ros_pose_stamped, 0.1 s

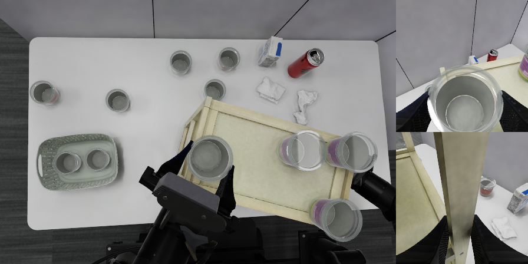R 321 -168 274, 63 65 -42, 72 -69 0, 21. L 297 125 505, 73 -45 -51, -52 -85 1, 64. Camera 307 189 935, 8 -11 -99, -2 -99 11
right_pose: {position: {x: 0.3207, y: -0.1677, z: 0.2739}, orientation: {x: -0.776, y: -0.330, z: -0.494, w: 0.211}}
right_gripper: {position: 0.0211}
left_pose: {position: {x: 0.2973, y: 0.1250, z: 0.5048}, orientation: {x: 0.837, y: -0.233, z: 0.475, w: 0.139}}
left_gripper: {position: 0.0636}

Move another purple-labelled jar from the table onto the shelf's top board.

right_pose: {position: {x: 0.3205, y: -0.1677, z: 0.2739}, orientation: {x: -0.776, y: -0.330, z: -0.494, w: 0.211}}
right_gripper: {position: 0.0162}
left_pose: {position: {x: 0.3314, y: 0.1054, z: 0.5038}, orientation: {x: 0.839, y: -0.235, z: 0.473, w: 0.134}}
left_gripper: {position: 0.0524}
